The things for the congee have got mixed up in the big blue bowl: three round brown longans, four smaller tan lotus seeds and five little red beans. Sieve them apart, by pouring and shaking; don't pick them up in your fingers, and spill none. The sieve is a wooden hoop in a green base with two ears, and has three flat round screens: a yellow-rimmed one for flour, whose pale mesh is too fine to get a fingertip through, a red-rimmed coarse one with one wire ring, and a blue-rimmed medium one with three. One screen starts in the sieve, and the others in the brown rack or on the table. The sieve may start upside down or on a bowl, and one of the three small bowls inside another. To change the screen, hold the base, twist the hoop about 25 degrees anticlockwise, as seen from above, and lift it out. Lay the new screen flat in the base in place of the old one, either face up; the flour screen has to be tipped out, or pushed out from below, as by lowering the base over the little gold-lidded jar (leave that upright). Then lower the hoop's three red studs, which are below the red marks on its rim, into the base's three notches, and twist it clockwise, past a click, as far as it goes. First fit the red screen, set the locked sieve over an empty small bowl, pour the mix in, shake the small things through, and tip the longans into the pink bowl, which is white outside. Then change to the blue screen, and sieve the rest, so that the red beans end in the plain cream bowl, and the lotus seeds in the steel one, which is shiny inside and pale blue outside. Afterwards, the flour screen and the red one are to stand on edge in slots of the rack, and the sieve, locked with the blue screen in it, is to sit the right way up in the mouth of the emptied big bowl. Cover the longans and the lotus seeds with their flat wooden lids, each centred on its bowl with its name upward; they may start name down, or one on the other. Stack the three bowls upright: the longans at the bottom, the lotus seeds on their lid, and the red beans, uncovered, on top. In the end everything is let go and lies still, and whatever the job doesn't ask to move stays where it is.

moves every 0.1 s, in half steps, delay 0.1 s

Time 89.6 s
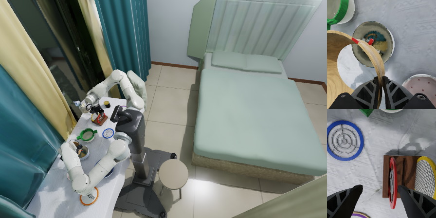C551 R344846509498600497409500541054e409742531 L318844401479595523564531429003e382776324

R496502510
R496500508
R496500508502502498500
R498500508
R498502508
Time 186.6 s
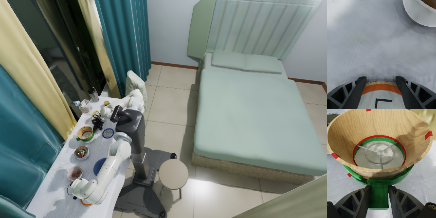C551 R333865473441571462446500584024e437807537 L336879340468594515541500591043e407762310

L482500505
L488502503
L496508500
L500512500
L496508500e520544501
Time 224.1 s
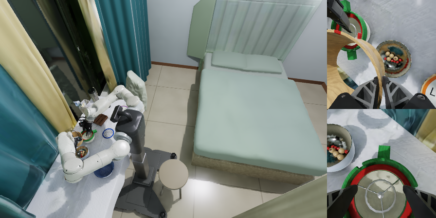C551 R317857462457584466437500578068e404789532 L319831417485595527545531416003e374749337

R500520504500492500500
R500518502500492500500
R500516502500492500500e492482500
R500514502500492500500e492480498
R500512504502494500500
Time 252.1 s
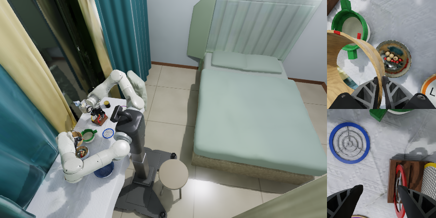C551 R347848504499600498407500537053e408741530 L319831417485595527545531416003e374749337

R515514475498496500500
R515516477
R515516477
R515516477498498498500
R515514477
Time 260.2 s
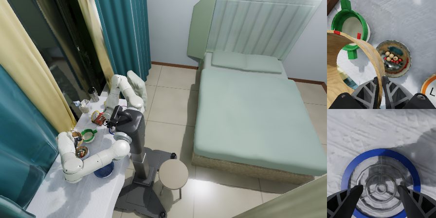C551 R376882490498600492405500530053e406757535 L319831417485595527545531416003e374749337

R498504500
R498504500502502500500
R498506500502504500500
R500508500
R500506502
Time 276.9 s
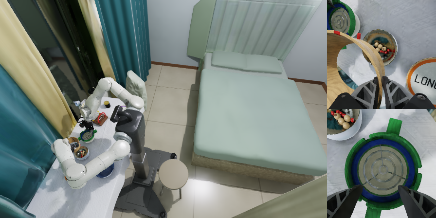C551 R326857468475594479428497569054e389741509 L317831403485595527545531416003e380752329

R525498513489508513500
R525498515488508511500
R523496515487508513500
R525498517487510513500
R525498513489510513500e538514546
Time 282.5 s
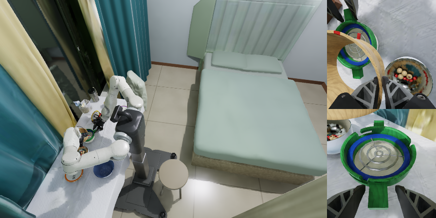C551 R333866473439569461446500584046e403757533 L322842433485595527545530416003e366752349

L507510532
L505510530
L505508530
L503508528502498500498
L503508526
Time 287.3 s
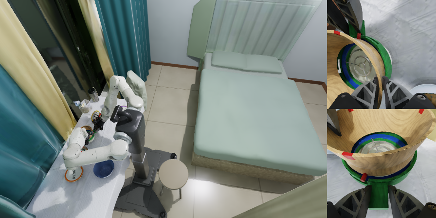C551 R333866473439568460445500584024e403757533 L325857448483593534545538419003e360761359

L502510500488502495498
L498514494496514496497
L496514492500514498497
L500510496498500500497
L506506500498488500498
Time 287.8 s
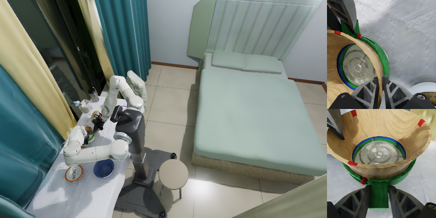C551 R333866473439568460445500584024e403757533 L325859448487595529543531415003e359761364

L510506502500484498498
L508506500500490498498
L506506498500502498497
L504506496500510498497
L502506496500508498497
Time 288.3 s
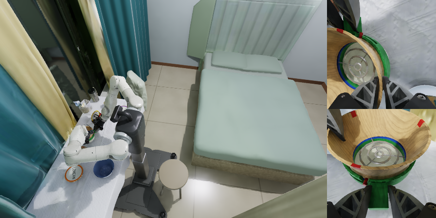C551 R333866473439568460445500584024e403757533 L325859449485595528548532418004e359761364

L502504496
L504504496
L504504496
L502504496
L504504496
L504504496
L502504496
L502504496
L504504496
L504504496
L504504496
L502504496
L494506492498516500497
L485504489498534500497
L479504487498538500497
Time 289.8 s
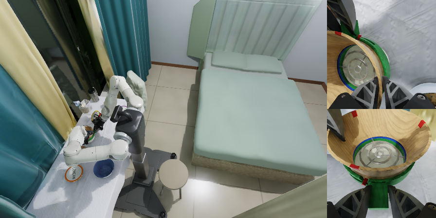C551 R333866473439568460446500584024e403757533 L324859449489595530538532413004e359761364

L475504487500536500497
L469504487500536502497
L472504491498532502497
L480504493498520502497
L482504493500516502497
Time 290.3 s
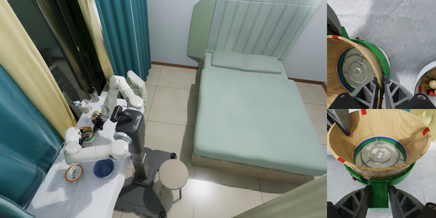C551 R333866473439568460446500584024e403757533 L320859447499595532508532406004e359762366

L484504495500516500497
L484504495498516500497
L484504495498516502497
L488504495500510502497
L490504494
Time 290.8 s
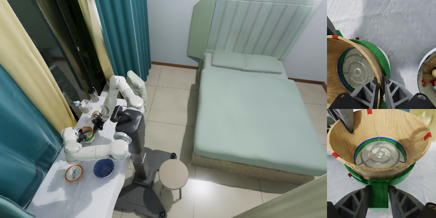C551 R333865473439568460446500584024e403757533 L318859447504595532494532406004e358763369

L492504494
L496504492498492500497
L500504492498486500497
L500504492498490502497
L500502494
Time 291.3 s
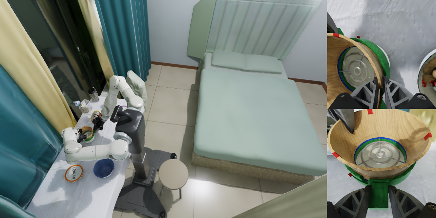C551 R333865473439568460446500584024e403757533 L318860447502595532498532405004e358763369

L500502494
L498504494
L500504494
L498502494
L498502494
L498502494
L498504494
L498504494
L498502494
L498502494
L500502494
L500502494498500500527
L500504494498500500527
L500502496500500500520
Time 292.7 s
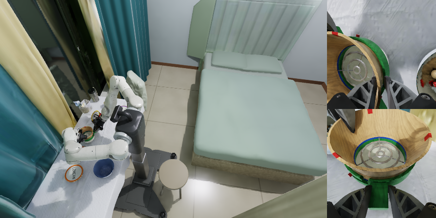C551 R333866473439568460445500584024e403757533 L318860447502595532498532405017e358762368

hold
hold
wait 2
L497470486498494498500
L493440474494488496500
L483448475492476498500
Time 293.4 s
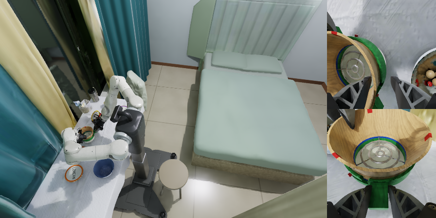C551 R333866473439569460445500584024e403757533 L317857444502595530501530405029e359761367

L483476485490470496500
L487492483488470495500
L481490485488468495500
L479496483488468495500
L479500483488468497500
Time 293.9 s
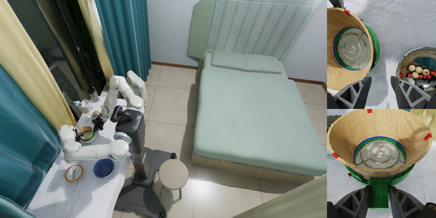C551 R333866473439569460445500584024e403757533 L313851439499598520528520406029e359757368

L481506483488466497500
L483512483488468495500
L483518483488468495500
L481522481486466495500
L483524483488470495500
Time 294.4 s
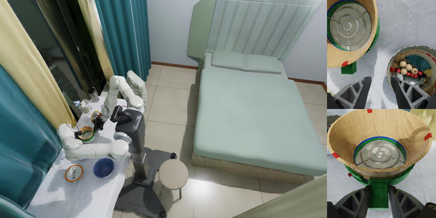C551 R333866473439569460445500584024e403757533 L309854435499600509555508417029e358759373

L483522487490474496500
L487518487492478496500
L494510494496488498500
L494508494498492498500
L494510496496490498500
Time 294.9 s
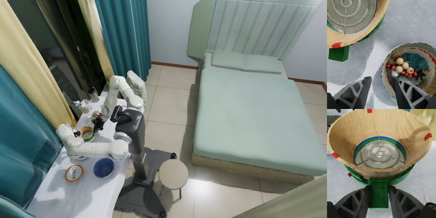C551 R333866473439569460445500584024e403757533 L306858432501600502569501428029e358763379

L496510496496490498500
L496508496496490498500
L496508494496490498500
L496508496498492498500
L496508496498492498500
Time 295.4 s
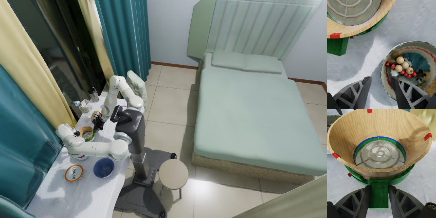C551 R333866473439569460445500584024e403757533 L305861431502600499575497434029e358765381

L496504498498494500500
hold
hold
hold
L500518500
L500534498
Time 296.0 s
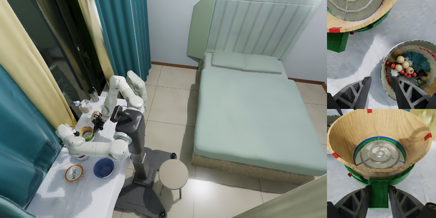C551 R333866473439569460445500584024e403757533 L304862430503600498577497436029e357767382

L500538496
L498528498
L496522500
L498518498
L498516498
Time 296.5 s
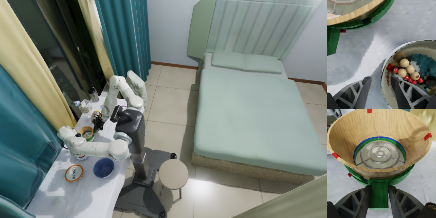C551 R333866473439569460445500584024e403757533 L304869430503600498577497437029e357771384

L498512498
L498510500
L498510500
L498512498
L498510498
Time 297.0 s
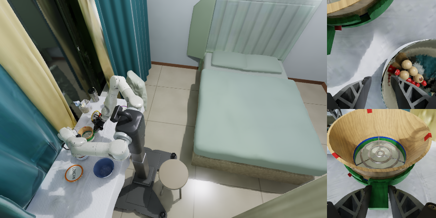C551 R333866473439569460445500584024e403757533 L304872430503600498577497437029e358773385

L500506500
L500502500
hold
hold
L500500500500500500471
L500500500500500500471
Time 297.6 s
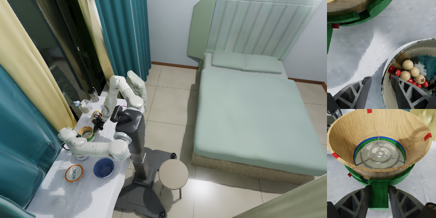C551 R333866473439569460445500584024e403757533 L304873429503600498577497437023e358774385

L500500500500500500483
hold
hold
hold
L500454506502502502497
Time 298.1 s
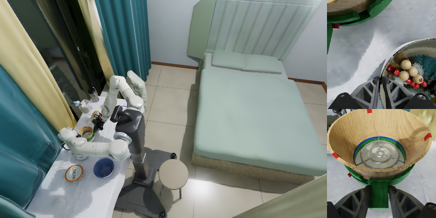C551 R333866473439569460445500584024e403757533 L304873429503600498577497437004e358773384

L501406512504502504497
L499380522510504506500
L505384530512508507500
L508390540517510511500
L506392550521512513498
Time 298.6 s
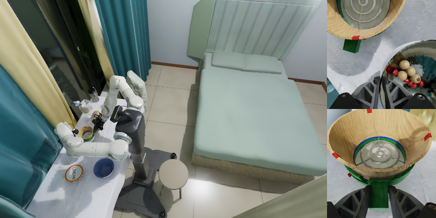C551 R333866473439569460445500584024e403757533 L304850434497600505575505434003e358760377

L509410560525514515498
L509426568527516519498
L513448569529518521498
L511460570529518521498
L510480540516510509498
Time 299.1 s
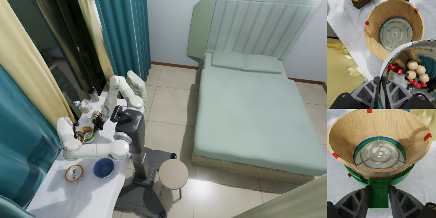C551 R333866473439569460445500584024e403757533 L305832450483594529563533430003e361751368

L510482542517510511498
L505480556525514517498
L513478569529518519498
L511480570529516519498e500506494
L511478570529516519498e498508498
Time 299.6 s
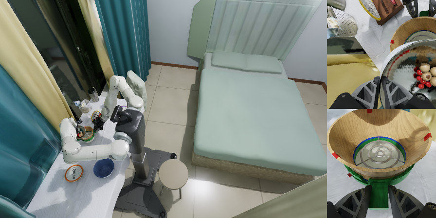C551 R333866473439569460445500584024e403757533 L306826464474582551548556433003e361752365

L511482564525516521498
L510490538515510511498
L510490534514510507498
L504484540519510511498
L504488538517508511498
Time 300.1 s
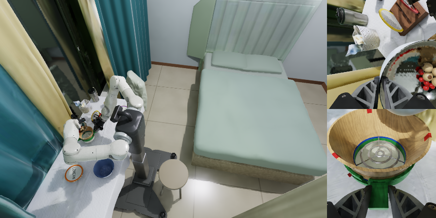C551 R333866473439569460445500584024e403757533 L307823477470567568532574440003e360755365

L505490528510506508498
L507496524508506506498
L505500522508506506498
L505504520508506504498
L501504514506504504498
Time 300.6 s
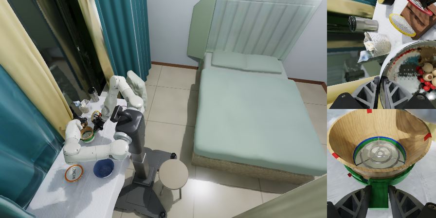C551 R333866473439569460445500584024e403757533 L308822483470559575523581446003e359758366

L498502510504502504498
L498502510504502504498
L498502510504502504498
L500502510504502502498
L500500510504502502498
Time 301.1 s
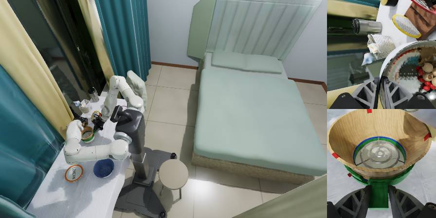C551 R333866473439569460445500584024e403757533 L309823486470555578520584449003e359761367

L498500506
hold
hold
hold
hold
L502498494508502502498
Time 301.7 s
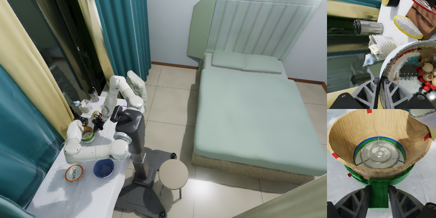C551 R333866473439569460445500584024e403757533 L309823487471553579519585450003e359762367

L505496488514504503498
L507502482516502501498
L509502484516504501498
L511502483516504501498
L509500482518504501498
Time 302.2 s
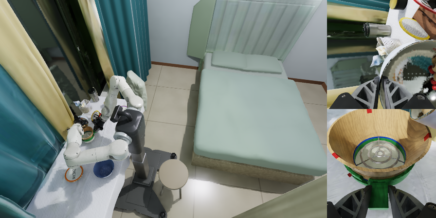C551 R333866473439569460445500584024e403757533 L309822484471542586515591461003e359765362

L511500483518504501498
L507504482516502503498
L509502484516502503498
L509502484516500503498
L509502484516500505498
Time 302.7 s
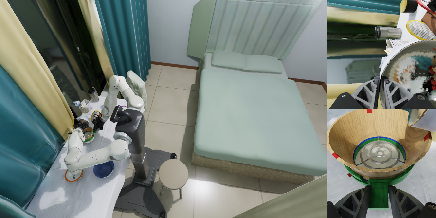C551 R333866473439569460445500584024e403757533 L311822480472526592511596476003e360771356

L509502482516500505498
L507502482516500505498
L507502482516500505498
L507504482516500505498
L505504480516500505498
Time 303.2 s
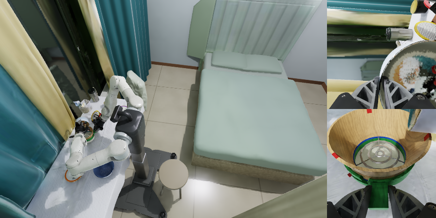C551 R333866473439569460445500584024e403757533 L313822476472510595505599491003e362777353

L505504480516500505498
L503502480516498505498
L503504480516498505498
L505504480516498505498
L503504480514500505498
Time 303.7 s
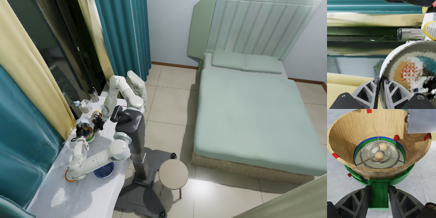C551 R333866473439569460445500584024e403757533 L315822471472494596500600506003e363783351

L503504480514500505498
L503502480516498505498
L505504482516498505498
L503502484516500505498
L501502486512500505498
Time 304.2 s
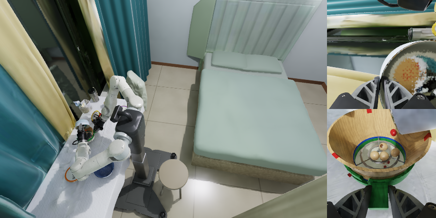C551 R333866473439569460445500584024e403757533 L317822466472479594495598521003e365789351

L502502490510500504498
L500498496506500502498
L500500496506500502498
L502498492508498504498
L504502490508498504498
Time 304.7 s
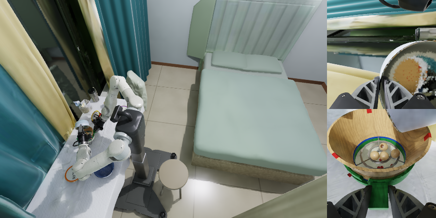C551 R333866473439568460445500584024e403757533 L317823464473471592492596528003e365793353

L502500492508500504498
L500498496
hold
hold
hold
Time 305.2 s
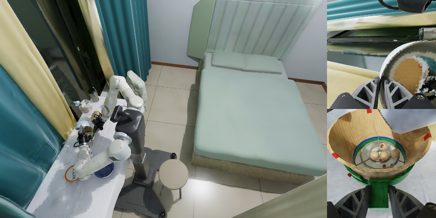C551 R333866473439568460445500584024e403757533 L318823463474466590491594532003e366794353

L493488516486500495498
L487478531469500489498
L488464537465500488498
L492468538467500487498
L493472532467502487498
L491474524465502488498
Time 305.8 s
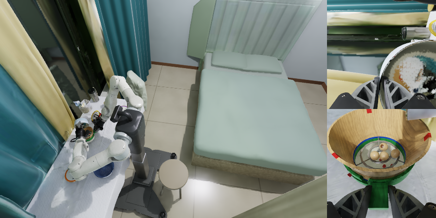C551 R333866473439568460445500584024e403757533 L314819470471495596501600506003e364781349

L492482498465500488498
L497490476465500488498
L498504448465500488498
L499508434467502487498
L500508452480500491498
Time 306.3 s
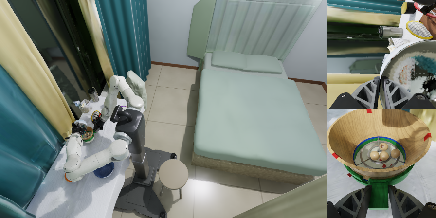C551 R333866473439568460445500584024e403757533 L312817465473529592512596474003e366767344

L500506454480500493498
L503516440471500489498
L494506450480498493498
L500508454480500491498
L501518438471502487498
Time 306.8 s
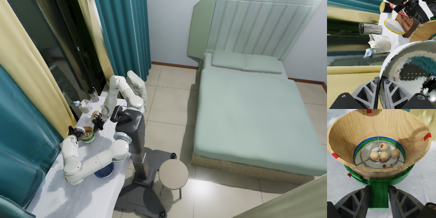C551 R333866473439568460445500584024e403757533 L312820452476549584519587455003e371760337

L494506448480500493498
L494508448480498493498
L499520436471498489498e512468497
L494512448478498493498e508472500
L494514450478500493498
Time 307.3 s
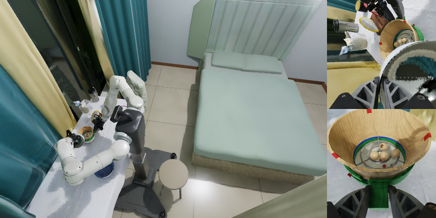C551 R333866473439568460445500584024e403757533 L312824437481568571526573437003e374754335

L497524438473500489498
L494516448480498493498
L494518450478500493498
L497526438471500489498
L494520448478498491498
